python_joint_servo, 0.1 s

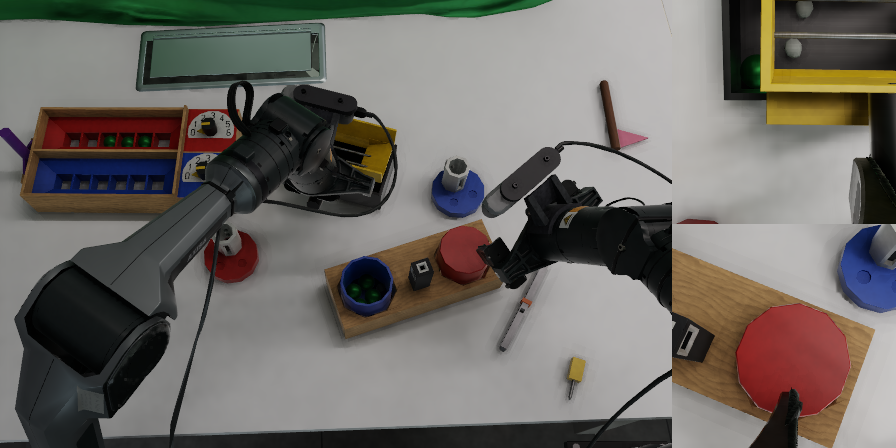R joints 12 74 -42 18 35 -35, 279 -181 128, 40 29 -87, 62 -79 2, 83. L joints -34 113 -90 4 57 -18, 368 46 99, 22 -9 -97, -35 -94 1, 17. Camera -13 15 858, 39 2 -92, -4 -100 -4
right.servo_j([0.209, 1.293, -0.739, 0.309, 0.611, -0.608])
right.gripper.move(0.083)
left.servo_j([-0.587, 1.969, -1.573, 0.069, 1.001, -0.311])
left.gripper.move(0.017)

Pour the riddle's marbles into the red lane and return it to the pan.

right.gripper.move(0.084)
left.servo_j([-0.597, 1.950, -1.457, 0.109, 0.864, -0.355])
left.gripper.move(0.002)
